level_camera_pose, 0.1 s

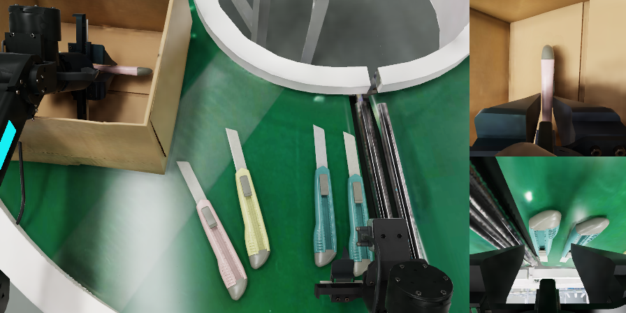R 190 662 108, -2 72 69, -100 -1 -2, 52. L -214 657 421, 29 78 55, -6 59 -81, 12. Camera 698, 0 93 37, 100 0 0
R548665277498572569400499498052 L446664355529578555494559419012

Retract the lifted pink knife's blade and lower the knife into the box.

L447664356530578555493560420005
